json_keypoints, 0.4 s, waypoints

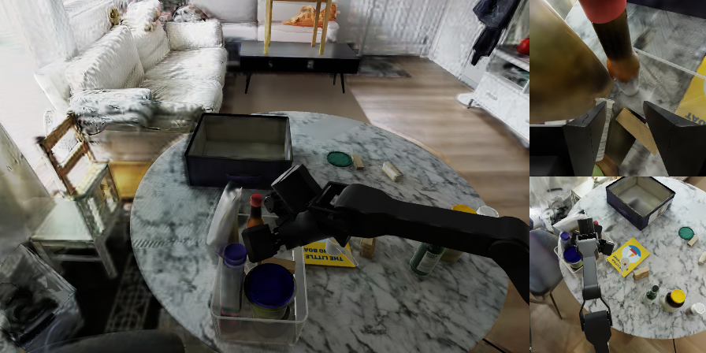R 596 172 100, 61 10 -78, -10 -97 -21, 42. Camera 289 462 608, 59 -51 -62, -63 -77 4
{"arm": {"points": [522.2, 159.5, 194.6, 598.9, 201.9, 106.9, 592.4, 141.5, 94.0]}}

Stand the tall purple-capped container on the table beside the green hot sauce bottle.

{"arm": {"points": [455.5, 174.7, 246.3, 543.8, 233.2, 182.0, 555.5, 172.8, 173.0]}}
